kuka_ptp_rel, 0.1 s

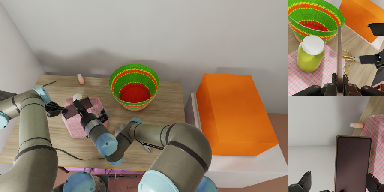R joints 143 -71 121 -211 -101 -86, 337 322 361, 71 62 -33, -25 -22 -94, 88. L joints 123 -97 117 -94 -136 -93, 335 403 334, 22 -71 -67, -77 -54 33, 10. Camera -102 4 1124, 57 0 -82, 3 -100 2

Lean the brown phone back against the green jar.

R: GRIP(87.4)
L: PTP_REL {A1 -0.66, A2 1.57, A3 -1.63, A4 1.73, A5 0.90, A6 2.61}
L: GRIP(0.0)
